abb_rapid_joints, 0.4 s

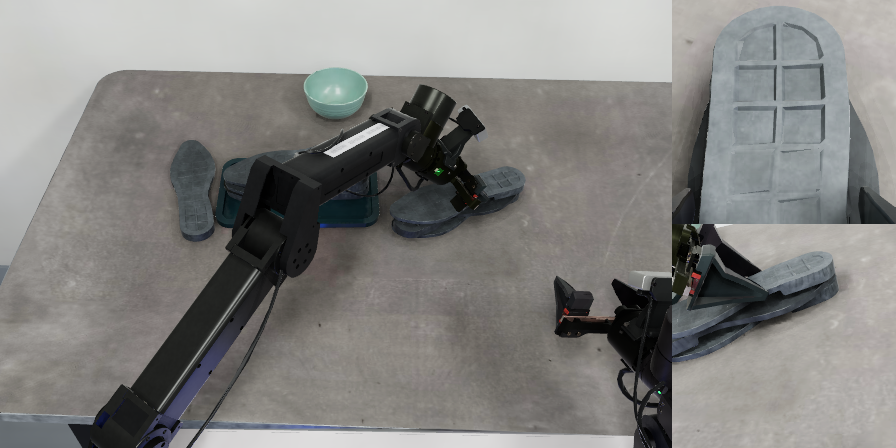R joints 5 0 0 -12 -12 15, 235 -255 116, 93 26 -26, 19 -94 -29, 88. L joints -37 157 144 -35 22 24, 498 -147 44, 26 -66 -70, -93 -37 0, 57. Camera -318 63 822, 68 1 -73, 2 -100 0
T_ROB_R: MoveAbsJ [5.2,0.0,0.0,-11.7,-12.0,15.1], vmax, fine, tool0;
T_ROB_R: g_MoveTo 87.6;
T_ROB_L: MoveAbsJ [-37.2,156.9,143.8,-34.8,22.1,23.7], vmax, fine, tool0;
T_ROB_L: g_MoveTo 57.4;

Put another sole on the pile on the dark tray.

T_ROB_L: MoveAbsJ [-36.2,152.8,142.8,-39.8,23.6,25.8], vmax, fine, tool0;
T_ROB_L: g_MoveTo 17.1;
